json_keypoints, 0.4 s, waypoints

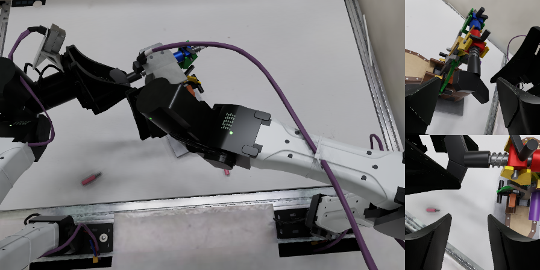R 231 70 246, 67 54 -50, 50 -83 -23, 50. L 294 119 258, 38 -92 -1, -77 -32 55, 79. Camera -30 -28 804, 33 -1 -94, -7 -100 -1
{"right": {"points": [150.1, 5.0, 306.6, 213.2, 99.6, 254.5, 248.4, 40.9, 238.2]}, "left": {"points": [248.1, 230.3, 258.5, 255.8, 103.4, 285.0, 332.4, 135.5, 230.3]}}

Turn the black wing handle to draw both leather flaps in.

{"right": {"points": [150.3, 5.1, 306.8, 213.1, 99.9, 254.6, 248.8, 40.5, 238.1]}, "left": {"points": [249.7, 231.4, 266.7, 276.8, 112.7, 312.2, 313.5, 127.9, 220.8]}}
